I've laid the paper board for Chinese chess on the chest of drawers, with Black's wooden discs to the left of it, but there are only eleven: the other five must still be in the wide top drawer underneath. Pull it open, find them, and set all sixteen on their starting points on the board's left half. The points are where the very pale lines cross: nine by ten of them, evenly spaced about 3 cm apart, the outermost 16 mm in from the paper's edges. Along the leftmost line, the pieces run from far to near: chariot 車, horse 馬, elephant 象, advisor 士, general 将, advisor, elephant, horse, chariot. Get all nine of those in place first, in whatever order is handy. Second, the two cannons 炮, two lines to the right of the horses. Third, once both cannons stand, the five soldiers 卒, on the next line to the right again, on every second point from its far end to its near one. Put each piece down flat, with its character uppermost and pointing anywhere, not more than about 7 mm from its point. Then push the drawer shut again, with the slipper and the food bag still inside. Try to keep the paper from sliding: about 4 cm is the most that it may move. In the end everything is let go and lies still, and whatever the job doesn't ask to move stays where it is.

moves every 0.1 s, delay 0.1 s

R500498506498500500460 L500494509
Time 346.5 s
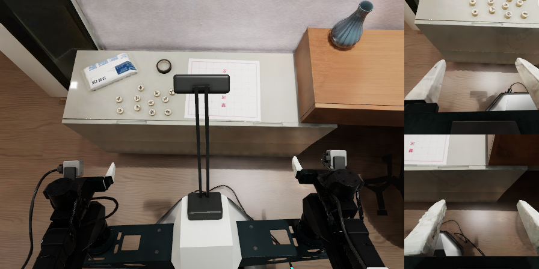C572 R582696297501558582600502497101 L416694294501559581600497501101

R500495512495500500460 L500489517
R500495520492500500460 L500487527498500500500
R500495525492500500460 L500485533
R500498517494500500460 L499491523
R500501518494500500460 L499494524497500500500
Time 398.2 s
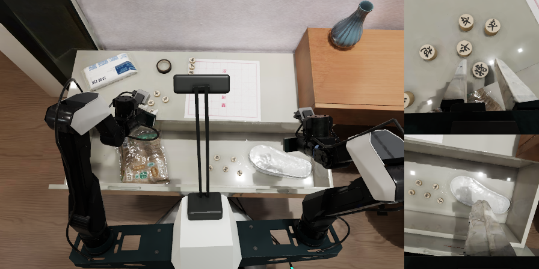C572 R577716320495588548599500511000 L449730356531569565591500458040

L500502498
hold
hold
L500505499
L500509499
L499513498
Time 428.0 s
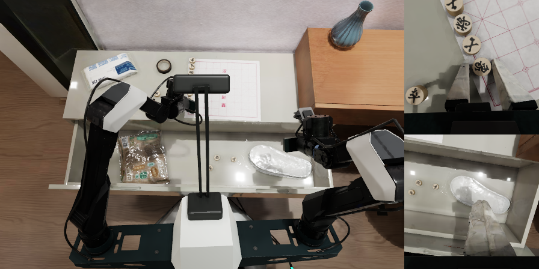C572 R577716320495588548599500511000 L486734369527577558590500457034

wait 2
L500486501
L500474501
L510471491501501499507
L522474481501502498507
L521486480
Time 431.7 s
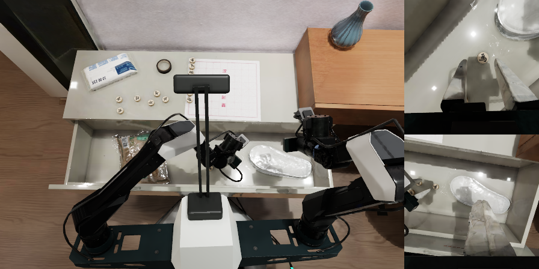C572 R577716320495588548599500511000 L530768319535587534569501427040

L507523499499501500500
L505522496
L504517498499501501500
L504513498
L502508500
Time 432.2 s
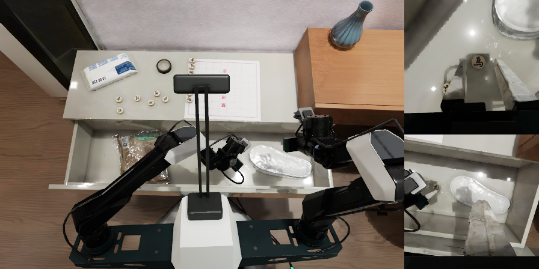C572 R577716320495588548599500511000 L533777318535588532567500426040

L501507500
L500506501
L500507501
L499508501
L500508502
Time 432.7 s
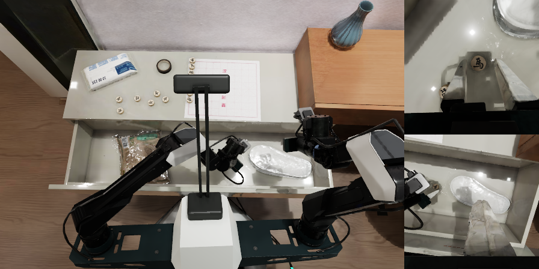C572 R577716320495588548599500511000 L533780318535588532567500426040

L500507502
L500504501
hold
hold
hold
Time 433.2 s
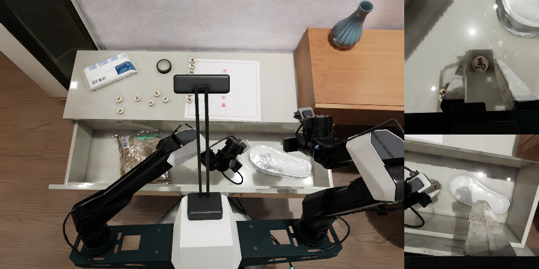C572 R577716320495588548599500511000 L532782318535588532567500426040

L501504501
L501508501
L500511501
L499511500
L499506500500501500475
L500502500500501500475
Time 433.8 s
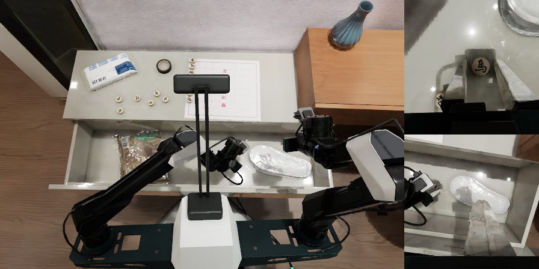C572 R577716320495588548599500511000 L533786318535588531567500426035

L501500501501500500486
L501499501500500500493
L501499501500500500493
L500499501500499500493
L500487500
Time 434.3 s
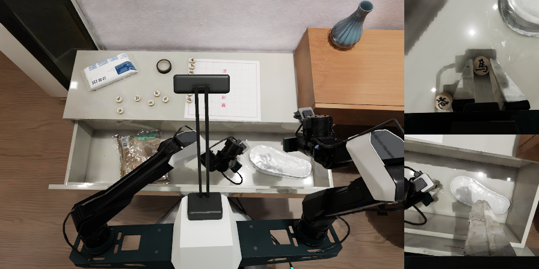C572 R577716320495588548599500511000 L533786319535588532566500425024

L500475500
L497463503
L495457504501498498490
L489452505500496499490
L485448506500495500490
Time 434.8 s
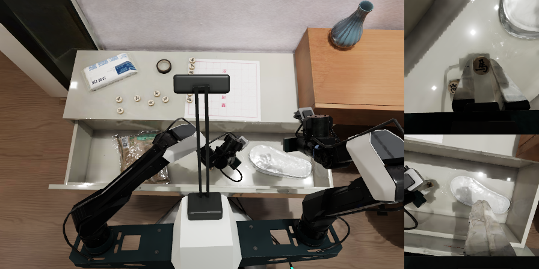C572 R577716320495588548599500511000 L530774320534588533569500427024

L483444509500495499490
L482444510500494499490
L479447513500493500490
L478448514500493500490
L476451518500493499490
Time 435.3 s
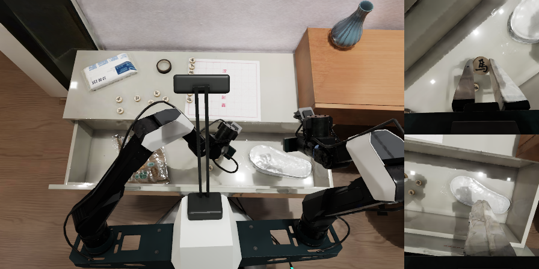C572 R577716320495588548599500511000 L520750326530588536577501436024

L474453520501493499490
L470458525501492500490
L468462528500492500490
L468473530500492500490
L471480529500493500490
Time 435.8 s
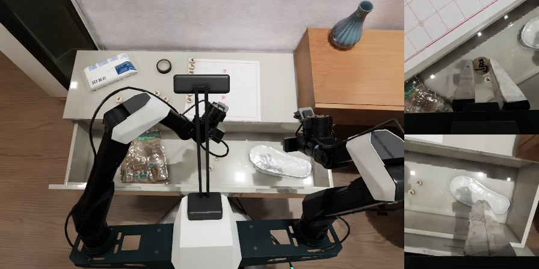C572 R577716320495588548599500511000 L508730337526588540584500445024

L474486526500494500490
L474491527500495500490
L473494529500495500490
L473496530501495500490
L475500527501496500490
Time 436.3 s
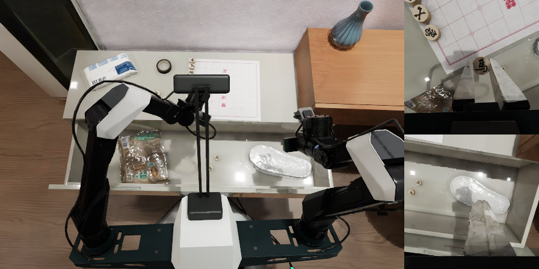C572 R577716320495588548599500511000 L495725349522588542588500453024

L478503522500497500490
L481504518500497500490
L485502515
L488501512
L491500510500498500490
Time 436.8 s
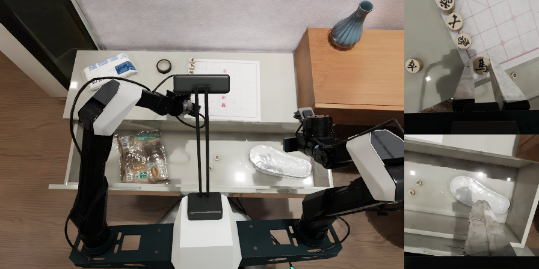C572 R577716320495588548599500511000 L487727358521588543590500456024

L494503506
L498506503
L499508501
L499509499
L499509500
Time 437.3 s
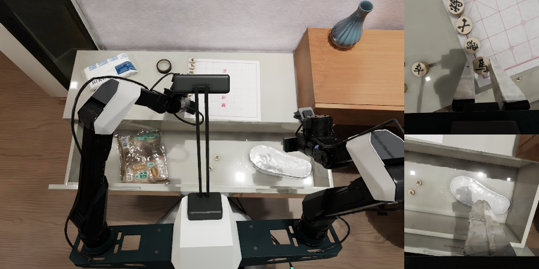C572 R577716320495588548599500511000 L485728361520588544591500458024

L499508499
L498505499
L499503498
hold
hold
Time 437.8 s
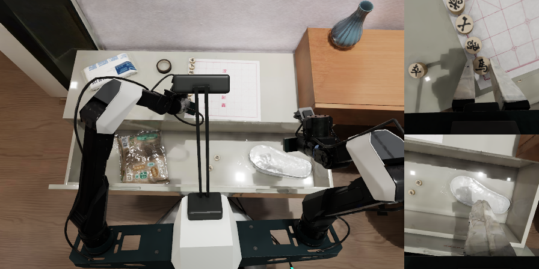C572 R577716320495588548599500511000 L485730361520588544591500458024

L499505500
L500509500
L499512500
L500512499
L499507499500500500514
L499503499500500500510
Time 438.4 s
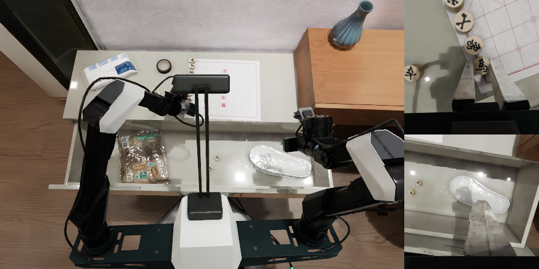C572 R577716320495588548599500511000 L485734361520588544591500458025

L499501500500500500507
hold
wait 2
L500487500
L500475500
L508474488500504500507
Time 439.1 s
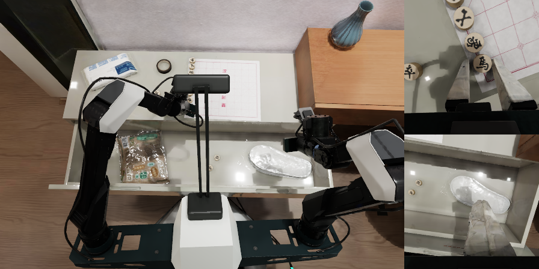C572 R577716320495588548599500511000 L484733360519589542590501457034

L517478477502507498507
L515490477500506499505
L515498472499508500500
L517498469500511500500
L521497463500513500500
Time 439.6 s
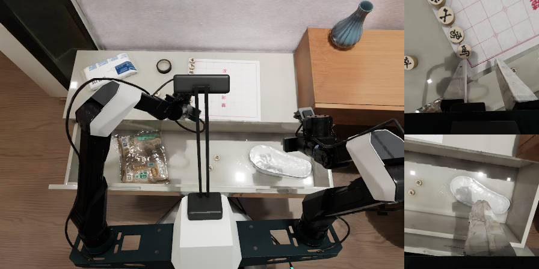C572 R577716320495588548599500511000 L489727352524588541586500449041

L521500464501514499500
L521505465501515499500
L517508468500513499500
L516512469499514499500
L516518468499516500500
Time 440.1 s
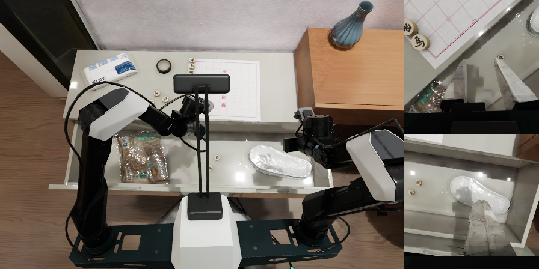C572 R577716320495588548599500511000 L497728337534587536572501431041

L512516474499512500500
L511520475500513500500
L511524475500516500500
L509521479499512500500
L506525479499512500500
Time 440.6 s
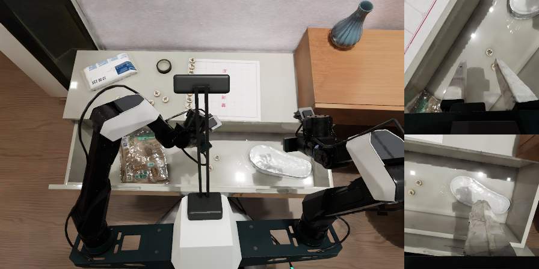C572 R577716320495588548599500511000 L503737326542586527553501415041

L507528480500514499500
L505525484500511500500
L502530484499511502500
L503532484500513500500
L503529487500511500500
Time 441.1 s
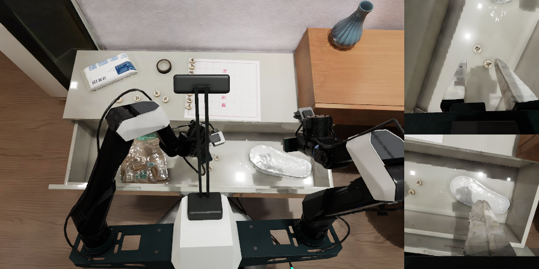C572 R577716320495588548599500511000 L507748318549586518533501406041

L500533487499511501500
L501535488499512500500
L501537489499511500500
L500536490499509501500
L501531493500507500500
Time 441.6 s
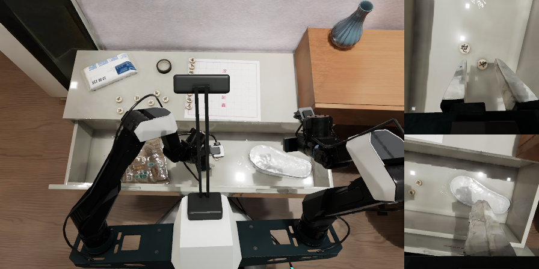C572 R577716320495588548599500511000 L507764311551586506512500401041

L501526495500505500500
L500521496500504500500
L500517497500503500500
L501513498500502500500
L501510500
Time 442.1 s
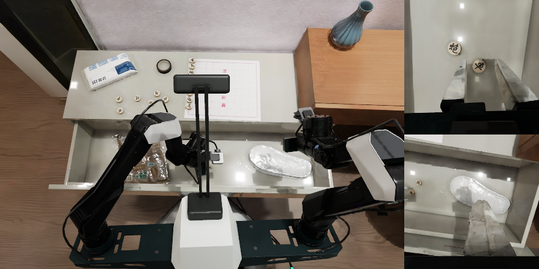C572 R577716320495588548599500511000 L507775308552586502504500400041

L500509501
L500509502
L500509501
L500508501
L500506501
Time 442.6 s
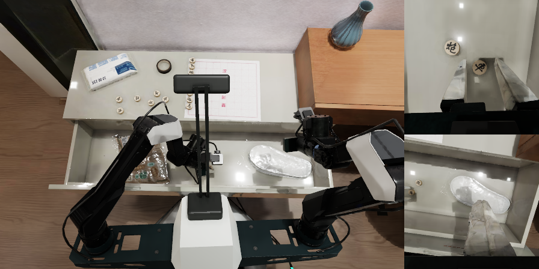C572 R577716320495588548599500511000 L507779308552586501503500400041

L500504501
hold
hold
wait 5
L498503500
L496506500
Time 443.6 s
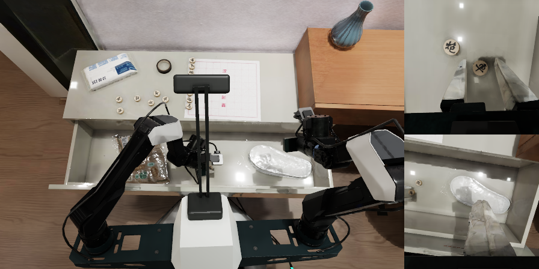C572 R577716320495588548599500511000 L507780308552586501503500400041

L496511499
L498514499
L499513499
L499511500
L500505500500500500475
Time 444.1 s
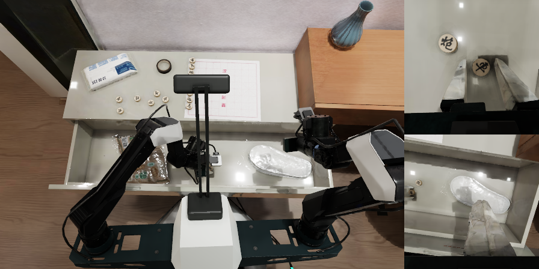C572 R577716320495588548599500511000 L506785308552586501503500400041

L500502500500500500475
L501500500500500500485
L501500500500500500493
L500500500500500500493
L500500499500500500493
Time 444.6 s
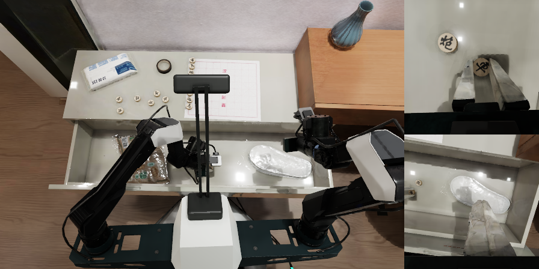C572 R577716320495588548599500511000 L506786309552586501503500400024

L500487499
L500475499
L500463506500496500490
L503457509501493499490
L501452513501488499490
L499448514500484499490
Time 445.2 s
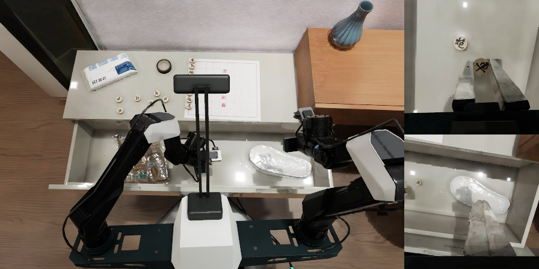C572 R577716320495588548599500511000 L505774311551586506512500401023

L499448517501483499490
L498451518501483499490
L496456517500482499490
L494459516500482499490
L493461518501483499490
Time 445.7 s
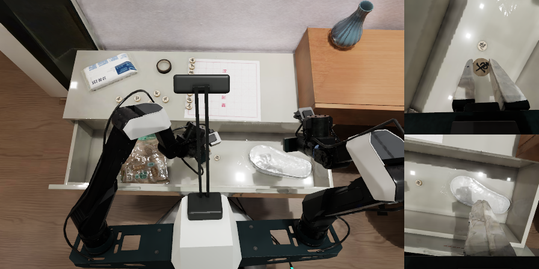C572 R577716320495588548599500511000 L503752321546586522543500410023

L492463518501483500490
L490465520500482500490
L490465522500482499490
L488466527501482499490
L487466530502482499490
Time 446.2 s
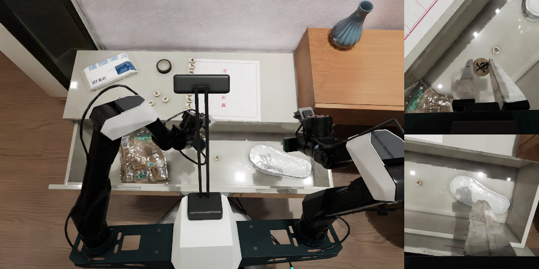C572 R577716320495588548599500511000 L497737330536586535569500428023

L485472530501483499490
L483477531501485499490
L483483527501488500490
L483491526501489500490
L485497524500491499490
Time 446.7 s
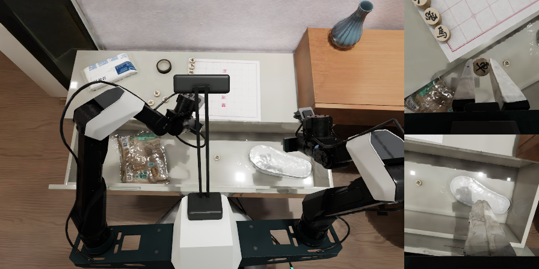C572 R577716320495588548599500511000 L490726343527586544585500447023

L486500522500493500490
L488501517500494500490
L491500514500495500490
L493500510500496500490
L496503506
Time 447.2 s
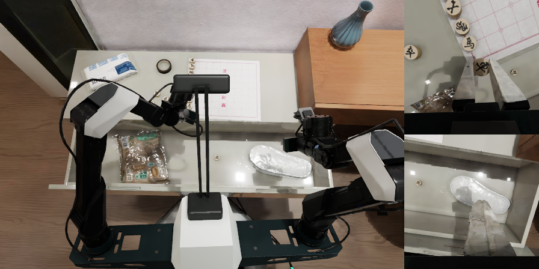C572 R577716320495588548599500511000 L485726352522585547590501456023

L498507501
L499510500
L499509500
L499509499
L499507499
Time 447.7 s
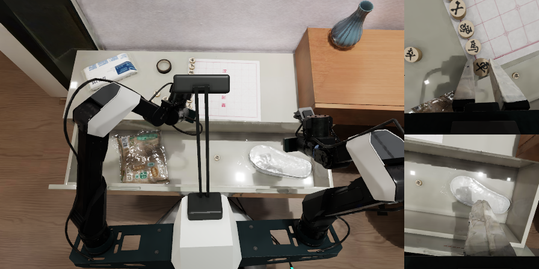C572 R577716320495588548599500511000 L484729354522585548591500458023

L499504499
L499502499
hold
hold
L500505500
L500509501
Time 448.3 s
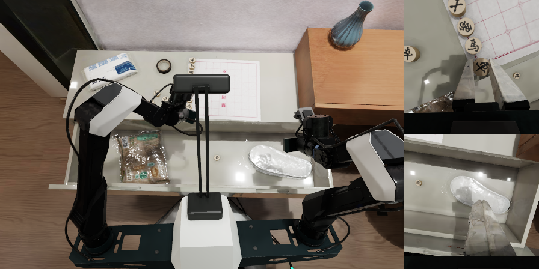C572 R577716320495588548599500511000 L484730354522585548591500458023

L500512501
L500512500
L500507500500500500514
L499503499500500500511
L499500499500500500507
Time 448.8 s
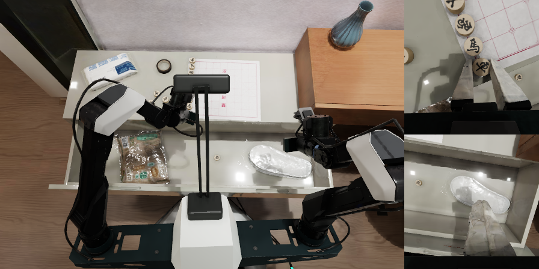C572 R577716320495588548599500511000 L484734354522585548591500458030

L500500500
hold
hold
L500487500
L500475500
L488471506503500499507
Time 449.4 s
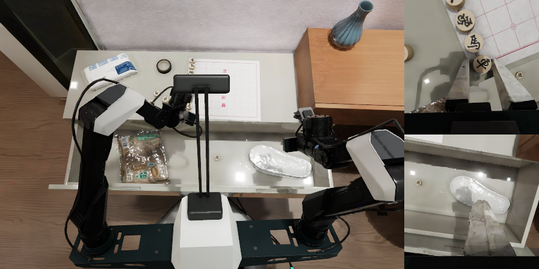C572 R577716320495588548599500511000 L483733353521586546590501457034

L478473512506500496507
L477485509504500497505
L471494509505499498500
L469496510507499497500
L461497511507498498500
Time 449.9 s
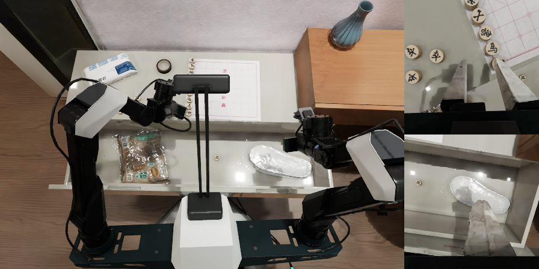C572 R577716320495588548599500511000 L475724358526581553590499456041

L471495509506499498500
L471497509507499498500
L468499510508499497500
L460500511509498497500
L472500508506499498500
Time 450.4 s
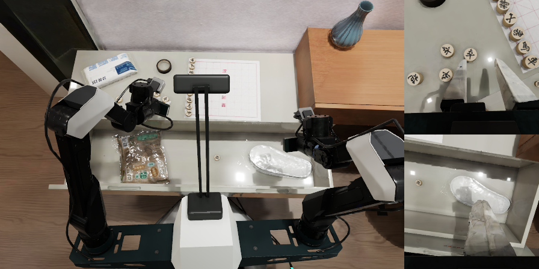C572 R577716320495588548599500511000 L458723363531570564590500456041

L473501507505499498500
L470501510507499497500
L460504512508498497500
L471506507505499498500
L473510506503498500500
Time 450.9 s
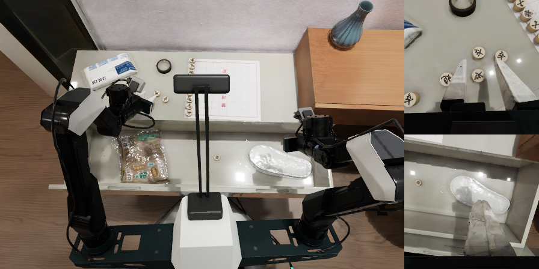C572 R577716320495588548599500511000 L446722368535561572590500457041

L477509507504499499500
L475510507503499499500
L480510504502499499500
L483508504
L487506503501500499500
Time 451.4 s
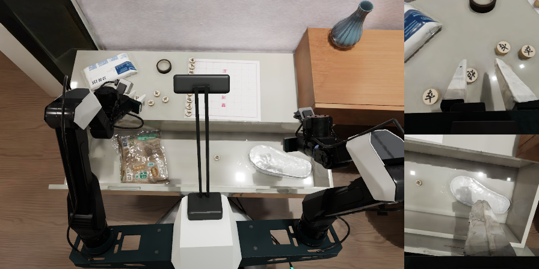C572 R577716320495588548599500511000 L436725371536556575590500457041

L490505503501500499500
L494506502
L498508501
L500509500
L500509500
